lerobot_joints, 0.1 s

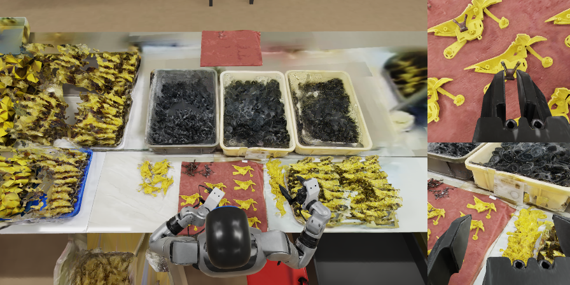R joints 9 -27 -51 -29 18 53 67, 242 -272 191, 87 40 -30, 39 -92 -8, 84. L joints -20 41 -40 -38 -81 62 50, 216 27 45, 50 -39 -78, -61 -79 0, 12. Camera -102 47 1148, 50 -3 -87, -7 -100 -1
{"right_j1.pos": 8.9, "right_j2.pos": -26.6, "right_j3.pos": -51.4, "right_j4.pos": -29.1, "right_j5.pos": 18.4, "right_j6.pos": 52.5, "right_j7.pos": 67.5, "right_grip.pos": 100, "left_j1.pos": -19.6, "left_j2.pos": 41.0, "left_j3.pos": -40.1, "left_j4.pos": -37.5, "left_j5.pos": -81.4, "left_j6.pos": 62.1, "left_j7.pos": 50.1, "left_grip.pos": 14}

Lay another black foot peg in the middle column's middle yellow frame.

{"right_j1.pos": 8.9, "right_j2.pos": -26.6, "right_j3.pos": -51.4, "right_j4.pos": -29.1, "right_j5.pos": 18.4, "right_j6.pos": 52.5, "right_j7.pos": 67.5, "right_grip.pos": 100, "left_j1.pos": -19.5, "left_j2.pos": 41.0, "left_j3.pos": -40.0, "left_j4.pos": -37.6, "left_j5.pos": -81.4, "left_j6.pos": 62.1, "left_j7.pos": 50.1, "left_grip.pos": 6}
